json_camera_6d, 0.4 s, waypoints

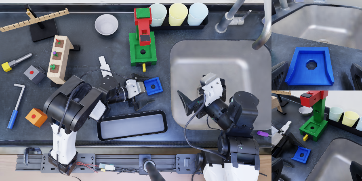R 180 -14 707, -46 -60 65, 85 -51 13, 94. L 53 -3 888, 94 -16 30, 24 94 -23, 90. Camera 885, 0 -24 -97
{"right": {"position": [0.180, -0.014, 0.707], "rotation": [-0.258, -0.608, -0.751, 0.848, -0.515, 0.126], "gripper": 0.094}, "left": {"position": [0.053, -0.003, 0.888], "rotation": [0.247, -0.292, -0.924, 0.240, 0.942, -0.234], "gripper": 0.090}}

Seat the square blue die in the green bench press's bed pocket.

{"right": {"position": [0.180, -0.014, 0.707], "rotation": [-0.258, -0.609, -0.751, 0.848, -0.515, 0.126], "gripper": 0.094}, "left": {"position": [0.053, -0.014, 0.893], "rotation": [0.240, -0.298, -0.924, 0.281, 0.932, -0.228], "gripper": 0.089}}
